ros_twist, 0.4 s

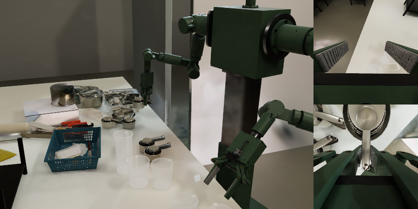R 169 -738 107, 1 -4 -100, -91 -40 1, 18. L 584 421 239, 74 2 -68, 1 -100 -1, 85. Base. Camera 1217 1087 862, -49 -80 -34, -85 53 0

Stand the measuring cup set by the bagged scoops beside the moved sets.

right_twist: {linear: {x: -0.001, y: 0.001, z: 0.053}, angular: {x: 0.00, y: 0.00, z: 0.00}}
right_gripper: {position: 0.000}
left_twist: {linear: {x: 0.000, y: 0.000, z: 0.000}, angular: {x: 0.00, y: 0.00, z: 0.00}}
left_gripper: {position: 0.085}
cmd_vel: {linear: {x: 0.000, y: 0.000}, angular: {z: 0.000}}
